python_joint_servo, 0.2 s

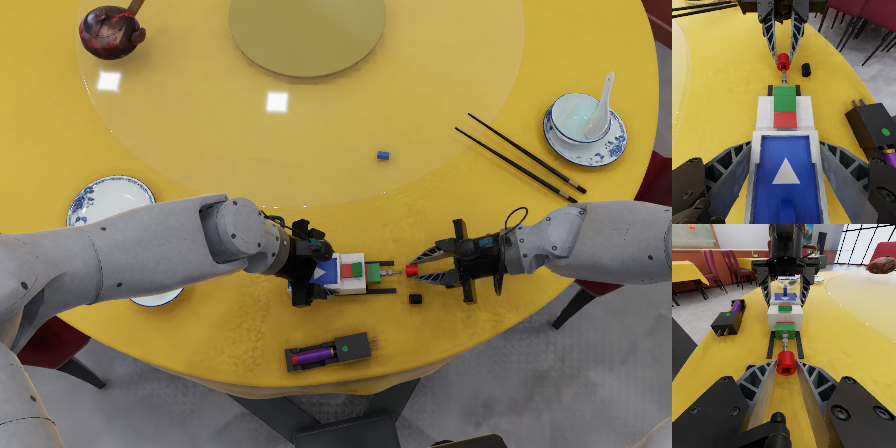R joints -17 -34 -50 -78 61 -41 29, 323 -165 34, 14 86 -49, 99 -16 0, 21. L joints 8 -63 39 -86 -56 4 -25, 345 -20 28, -9 -58 -81, -99 15 0, 62. Camera 104 19 856, 37 -7 -93, -19 -98 0
right.servo_j([-0.290, -0.601, -0.866, -1.368, 1.066, -0.717, 0.507])
right.gripper.move(0.021)
left.servo_j([0.144, -1.093, 0.684, -1.499, -0.971, 0.073, -0.441])
left.gripper.move(0.062)

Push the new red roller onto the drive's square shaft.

right.servo_j([-0.284, -0.600, -0.867, -1.399, 0.996, -0.717, 0.431])
right.gripper.move(0.007)
left.gripper.move(0.050)
